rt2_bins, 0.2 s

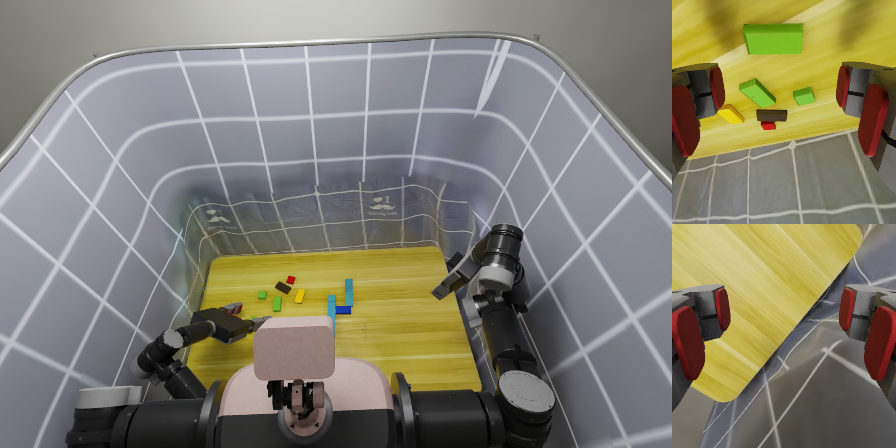R 421 -411 269, 30 -1 -95, 63 -75 21, 104. L 431 247 59, 53 -26 -81, 47 88 3, 106. Camera -125 -63 1226, 64 0 -77, -3 -100 -2

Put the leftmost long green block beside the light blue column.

0 128 128 128 128 128 128 0 128 126 105 128 128 128 0
